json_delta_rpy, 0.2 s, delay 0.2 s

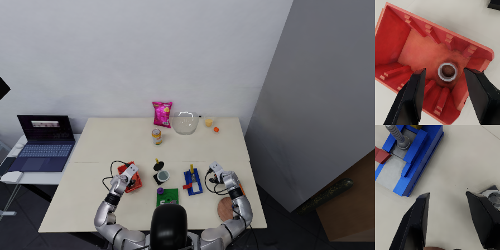R 353 -209 94, 38 38 -84, 65 -75 -5, 41. L 360 258 82, 48 -13 -87, -58 -79 -20, 43. Camera -107 -39 1089, 65 -2 -76, -2 -100 2

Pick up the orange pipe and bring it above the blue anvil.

{"right": {"position": {"x": -10.2, "y": -28.0, "z": -4.2}, "rotation": {"roll": -1.3, "pitch": 1.8, "yaw": -3.4}}, "left": {"grip": 0.51}}
